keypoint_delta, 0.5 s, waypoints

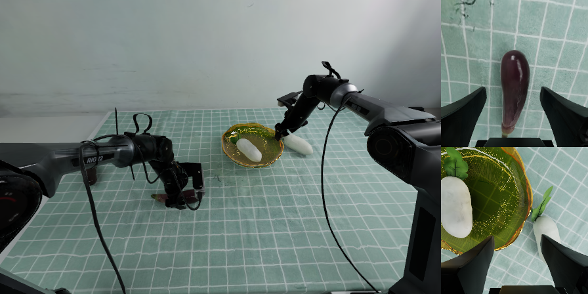R 236 432 494, -12 97 23, 84 -3 55, 70. L -134 496 277, 9 100 1, 14 0 -99, 81. Camera 539, -1 71 70, 100 2 0

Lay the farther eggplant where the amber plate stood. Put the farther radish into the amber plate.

R565505511493500502501499507 L501515501499498491498501500
